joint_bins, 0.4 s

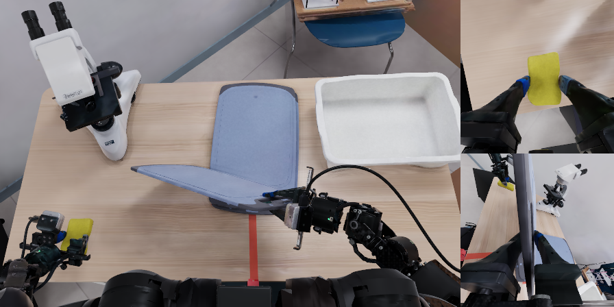R joints -5 51 -27 108 -5 28 20, 227 -30 236, 34 90 -27, 86 -18 48, 7. L joints 27 -71 18 56 -60 -32 -7, 187 434 87, 57 -11 -81, -18 -98 1, 51. Camera -3 1 994, 40 5 -91, -1 -100 -6

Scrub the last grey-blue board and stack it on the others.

124 140 127 144 209 125 85 0 125 125 137 128 123 130 124 27
